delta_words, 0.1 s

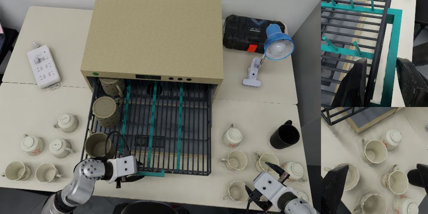R 275 762 117, -30 71 64, 64 -35 68, 82. L -62 824 144, 78 61 10, 11 2 -99, 32. Camera 958, 0 92 40, 100 0 0

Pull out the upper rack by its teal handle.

R right 0 L left 2 down 1 near 39 tipnear 1 cw 3 close 5
